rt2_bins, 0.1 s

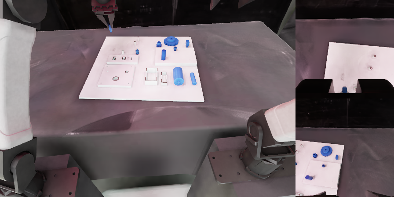R 336 -255 217, 75 -1 -66, -1 -100 0, 74. L 491 81 117, 52 -4 -85, -7 -100 0, 6. Camera -137 -2 393, 68 -5 -73, -10 -99 -3

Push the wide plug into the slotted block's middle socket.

0 128 128 128 128 128 128 0 117 129 125 131 131 125 255
